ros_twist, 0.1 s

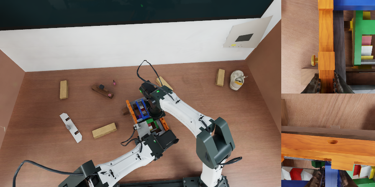R 344 -40 110, 9 4 -100, -94 -34 -10, 12. L 228 23 107, 50 17 -85, 34 -94 1, 14. Camera 57 43 865, 48 -3 -88, -7 -100 -1

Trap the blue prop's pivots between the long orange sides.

right_twist: {linear: {x: 0.005, y: 0.005, z: 0.003}, angular: {x: -0.06, y: 0.20, z: 0.00}}
right_gripper: {position: 0.000}
left_twist: {linear: {x: -0.002, y: 0.013, z: -0.004}, angular: {x: 0.05, y: 0.08, z: 0.00}}
left_gripper: {position: 0.000}
